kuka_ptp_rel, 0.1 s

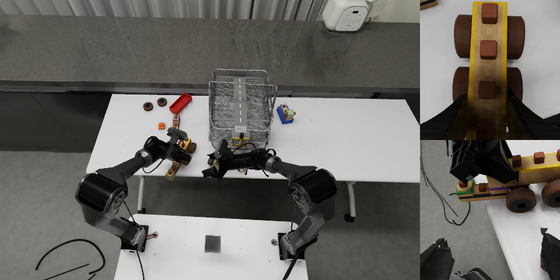R joints 31 101 -48 91 44 -109, 261 30 112, 9 85 -52, 93 -25 -25, 80. L joints -22 91 -49 1 29 -4, 319 161 83, 39 -13 -91, -34 -94 -1, 31. Camera -130 -2 938, 52 3 -85, 5 -100 -1

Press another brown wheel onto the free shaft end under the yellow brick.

L: PTP_REL {A1 -0.09, A2 0.25, A3 -0.46, A4 0.21, A5 0.59, A6 -0.21}
L: GRIP(17.1)
